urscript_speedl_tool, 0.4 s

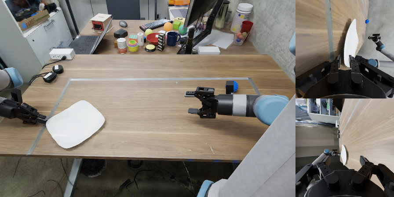R 149 488 437, -89 29 34, 28 96 -8, 85. L -474 587 439, 90 42 -11, 42 -91 -2, 25. Camera 626, -1 72 69, 100 2 0

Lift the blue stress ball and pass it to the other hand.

speedl(in_tool([0.000, 0.000, 0.000, 0.00, 0.00, 0.00]), a=5) # right
rq_move(0) # right
speedl(in_tool([-0.002, 0.034, -0.037, 0.00, 0.00, 0.00]), a=5) # left
rq_move(160) # left
